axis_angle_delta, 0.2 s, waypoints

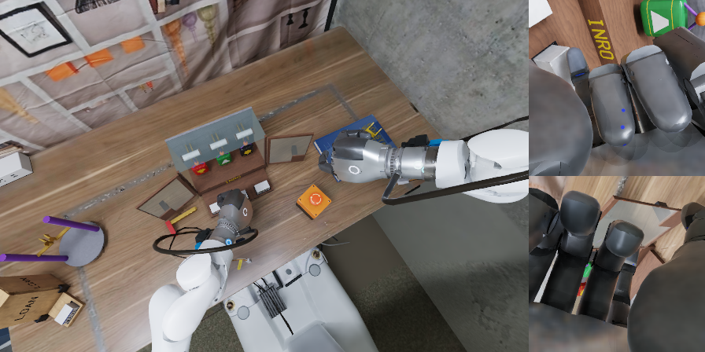R 482 -262 253, 65 -36 -67, -48 -88 -1, 42, tips -53 -133 240, -51 -188 240, -11 -127 172, 11 -127 167, 23 -134 139. L 540 39 67, 67 35 -65, 50 -87 4, 38, tips -74 141 220, -75 192 222, -32 148 128, -13 151 125, 2 166 111. Camera 351 12 776, 29 -16 -94, -47 -88 0

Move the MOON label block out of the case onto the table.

right position: 0.0 0.0 0.0; gripper: 4.4; thumb: 0.0 0.0 0.0; index: 0.0 0.0 0.0
left position: 0.2 -1.0 0.3; rotation: -0.19 0.15 0.97 9.8; gripper: 3.7; thumb: 0.0 0.0 0.0; index: 0.0 0.0 0.0; little: 0.0 0.0 0.0
